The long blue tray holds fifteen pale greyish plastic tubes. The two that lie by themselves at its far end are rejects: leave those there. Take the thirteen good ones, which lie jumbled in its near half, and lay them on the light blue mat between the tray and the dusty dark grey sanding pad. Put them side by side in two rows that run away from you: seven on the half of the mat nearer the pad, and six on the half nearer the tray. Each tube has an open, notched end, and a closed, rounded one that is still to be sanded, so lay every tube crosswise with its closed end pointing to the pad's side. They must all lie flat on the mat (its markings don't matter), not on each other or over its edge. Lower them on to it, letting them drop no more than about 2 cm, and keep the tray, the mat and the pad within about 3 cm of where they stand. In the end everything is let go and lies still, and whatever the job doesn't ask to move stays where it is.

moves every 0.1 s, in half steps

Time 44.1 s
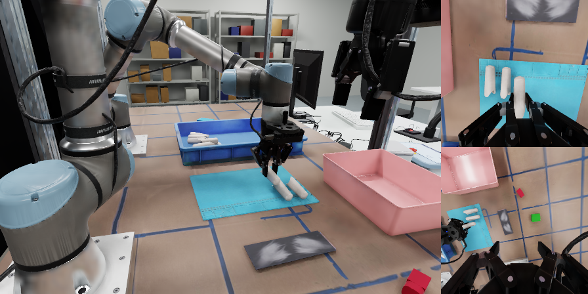C522 R551529347493600500501500400087 L541598428500600500405500470028

L495516464500512500490
L498510484
L500508494
L500506498
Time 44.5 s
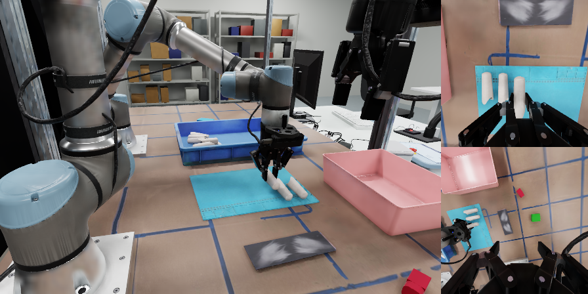C522 R551529347493600500501500400087 L540599425500600500404500474028

L500506500
L500506500
L500506500
L500504500
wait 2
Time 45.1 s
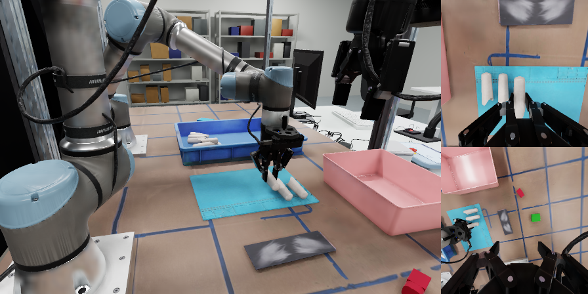C522 R551529347493600500501500400087 L540599425500600500403500474028

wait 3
L500512500
L500524500
L500536500
L500544500498502500490
L500548500
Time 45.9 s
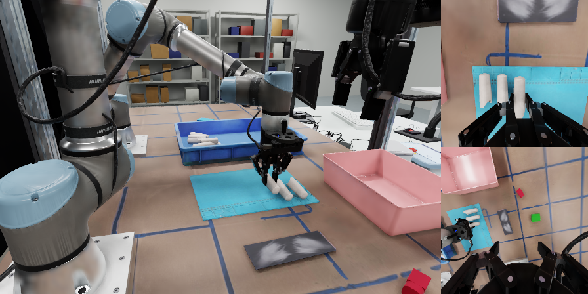C522 R551529347493600500501500400087 L540603425500600500403500474028

L500550500
L500544500
L500534502500502500514
L500522502500502500506
